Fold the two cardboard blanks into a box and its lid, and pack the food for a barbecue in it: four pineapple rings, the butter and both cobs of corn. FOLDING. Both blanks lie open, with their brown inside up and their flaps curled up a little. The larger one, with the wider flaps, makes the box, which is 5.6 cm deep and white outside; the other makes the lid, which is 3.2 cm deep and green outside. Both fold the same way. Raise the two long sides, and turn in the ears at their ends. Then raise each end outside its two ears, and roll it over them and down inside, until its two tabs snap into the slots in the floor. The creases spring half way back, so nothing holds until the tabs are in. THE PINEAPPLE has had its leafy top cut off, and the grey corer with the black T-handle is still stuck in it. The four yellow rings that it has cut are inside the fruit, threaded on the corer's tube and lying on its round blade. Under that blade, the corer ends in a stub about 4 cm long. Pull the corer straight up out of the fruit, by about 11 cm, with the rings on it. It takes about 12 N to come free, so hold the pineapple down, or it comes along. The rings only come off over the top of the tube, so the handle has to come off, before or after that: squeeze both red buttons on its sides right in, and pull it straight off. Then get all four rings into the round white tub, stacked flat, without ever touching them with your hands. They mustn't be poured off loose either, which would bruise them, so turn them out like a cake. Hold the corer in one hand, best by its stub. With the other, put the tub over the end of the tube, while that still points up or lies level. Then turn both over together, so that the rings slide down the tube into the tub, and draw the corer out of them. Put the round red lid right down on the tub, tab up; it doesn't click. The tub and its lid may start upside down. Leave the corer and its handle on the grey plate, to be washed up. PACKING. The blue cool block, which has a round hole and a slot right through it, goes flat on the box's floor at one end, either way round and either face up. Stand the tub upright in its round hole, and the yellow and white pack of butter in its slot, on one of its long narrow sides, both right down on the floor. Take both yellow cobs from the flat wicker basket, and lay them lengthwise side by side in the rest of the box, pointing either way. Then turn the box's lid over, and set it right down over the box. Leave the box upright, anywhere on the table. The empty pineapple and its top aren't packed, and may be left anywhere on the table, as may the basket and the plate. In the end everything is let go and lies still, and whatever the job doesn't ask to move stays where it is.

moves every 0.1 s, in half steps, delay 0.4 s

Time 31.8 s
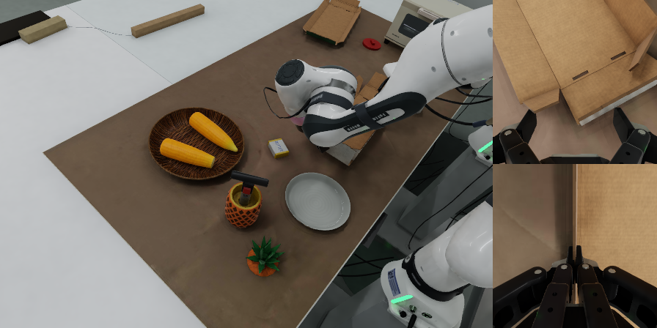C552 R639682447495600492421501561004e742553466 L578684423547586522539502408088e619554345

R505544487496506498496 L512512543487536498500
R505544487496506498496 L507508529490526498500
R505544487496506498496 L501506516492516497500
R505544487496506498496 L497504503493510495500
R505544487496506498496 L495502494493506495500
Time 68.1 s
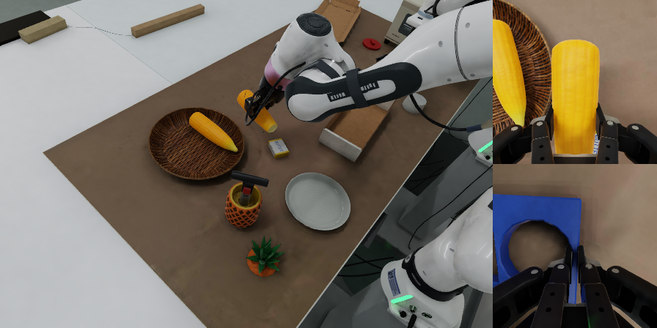C552 R687686535495598480402500522009e757550479 L532664428485595526584499554046e621552340

L680486549500562503490
L679486547499564501490
L678488546499564501490
L676488547499564499490
L673488547499564499490
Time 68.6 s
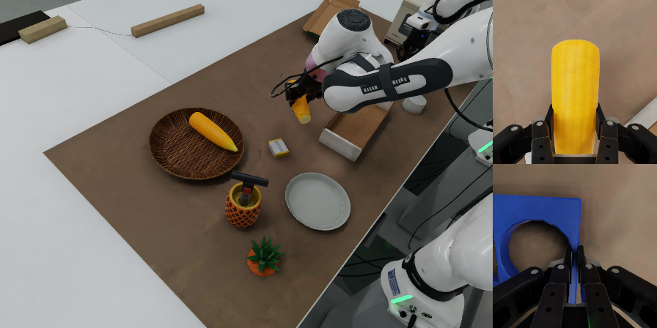C552 R687686535495598480402500522009e757550479 L564664443496595531599499516046e630550338

L671486550499564499490
L667486555497564500490
L649488553497558500490
L631492551497552500490
L595506535497538500490
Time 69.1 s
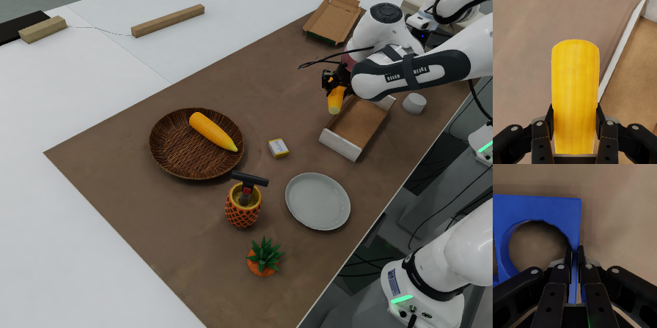C552 R687686535495598480402500522009e757550479 L597664456508595531597500475046e634550339

L565516524496528498490
L536530510496518498490
L517538501494510500490
L509528498497506500490
L506514497
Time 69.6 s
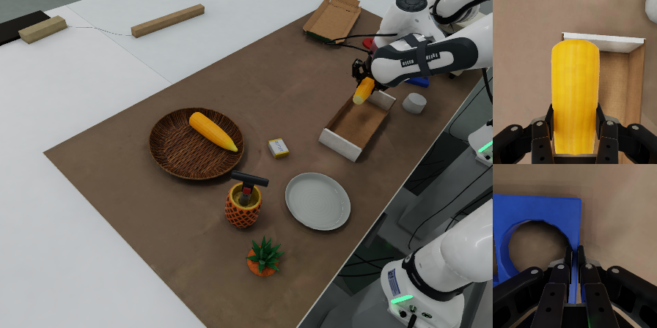C552 R687686535495598480402500522009e757550479 L622663466517594528584501445046e636551343

L506500497
L506492497
L506490497
L504490496
L502492493
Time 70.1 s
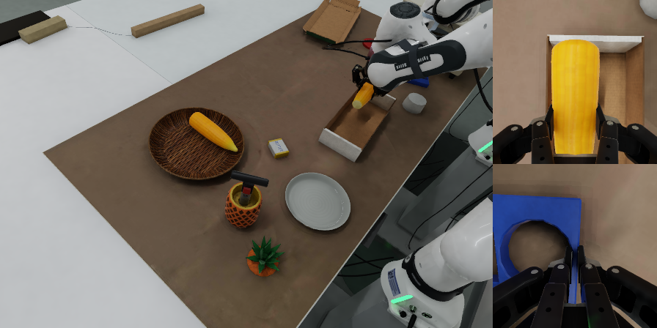C552 R687686535495598480402500522009e757550479 L625670467520595525581499441046e634553348

L499494493
L498496491
L498498491
L499500490
L500502489
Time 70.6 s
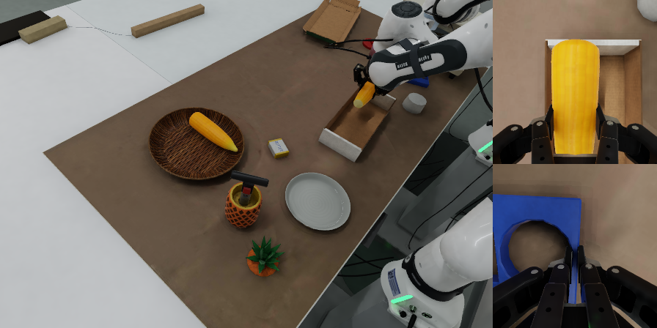C552 R687686535495598480402500522009e757550479 L626669468520595525580499440046e634553348

L502504490
L502502493
hold
hold
hold
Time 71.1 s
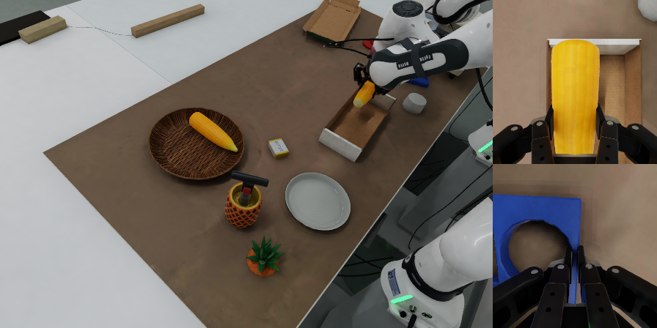C552 R687686535495598480402500522009e757550479 L626668468519595526580500440046e634553348

hold
L497508497
L495516494
L495530494
L496542498
L497552506
L498560513
L501558518
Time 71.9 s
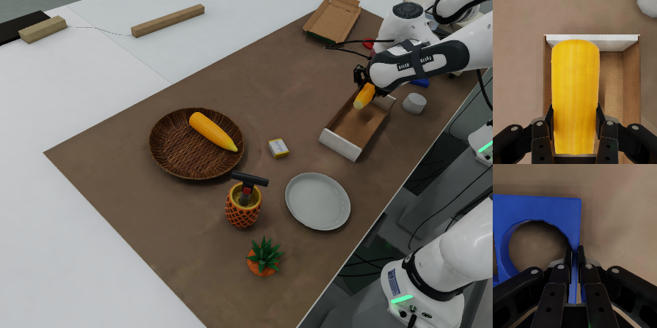C552 R687686535495598480402500522009e757550479 L626669466519595525580499440046e634552347

L503554524
L503546524
L502540523
L500528521
L499520520
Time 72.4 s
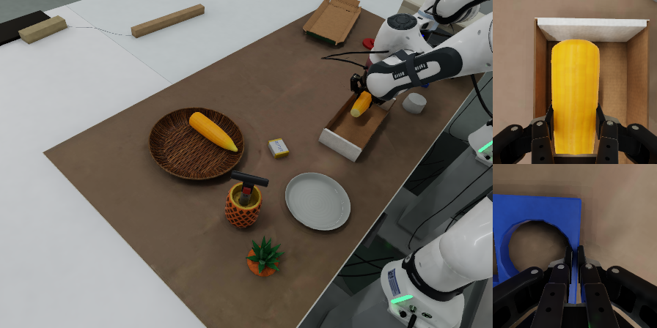C552 R687686535495598480402500522009e757550479 L625676464519595523581498441046e633553350

L501512518503502500514
L502508520503502500508
L502508520503502500508
L501508518
L501508518
